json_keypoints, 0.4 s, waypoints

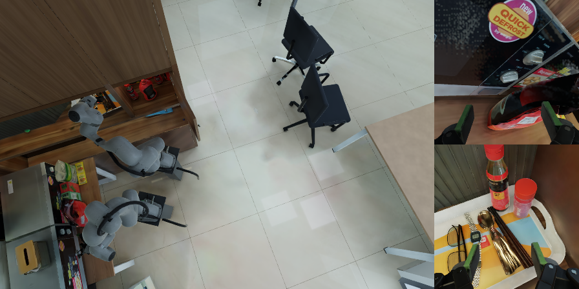R 374 -451 602, 21 -71 -67, -96 -29 0, 74. L 350 519 188, 94 -10 -33, 16 -73 66, 91. Camera -619 173 2121, 6 -29 -95, -98 -21 0
{"right": {"points": [348.2, -365.7, 682.7, 418.4, -437.3, 601.8, 328.8, -464.4, 602.2]}, "left": {"points": [237.1, 531.3, 228.2, 358.3, 478.8, 224.8, 340.7, 559.8, 151.3]}}

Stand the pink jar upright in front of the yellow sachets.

{"right": {"points": [353.8, -443.8, 585.5, 408.4, -535.3, 513.1, 315.0, -543.1, 513.2]}, "left": {"points": [237.6, 531.8, 227.1, 358.6, 479.0, 223.0, 340.8, 559.9, 149.5]}}
